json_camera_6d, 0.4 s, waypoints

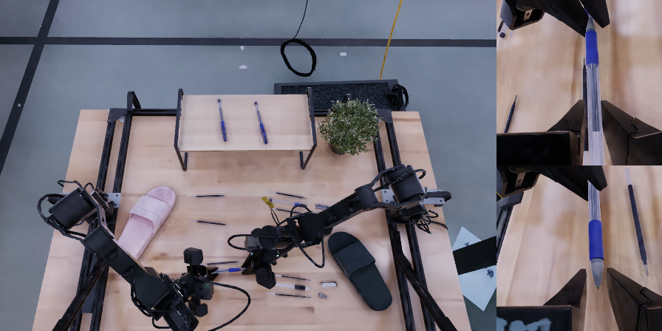R -8 295 976, -68 61 40, -8 -60 79, 13. L -94 299 967, 64 -11 76, 8 99 8, 9. Camera 1051, 1 -41 -91
{"right": {"position": [-0.008, 0.295, 0.976], "rotation": [-0.729, -0.510, -0.456, -0.075, -0.602, 0.795], "gripper": 0.013}, "left": {"position": [-0.094, 0.299, 0.967], "rotation": [0.764, -0.009, -0.646, 0.076, 0.994, 0.076], "gripper": 0.009}}

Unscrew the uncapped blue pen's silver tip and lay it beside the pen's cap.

{"right": {"position": [-0.008, 0.295, 0.975], "rotation": [-0.724, -0.489, -0.486, -0.071, -0.648, 0.759], "gripper": 0.000}, "left": {"position": [-0.094, 0.299, 0.967], "rotation": [0.763, -0.047, -0.645, 0.076, 0.997, 0.017], "gripper": 0.000}}
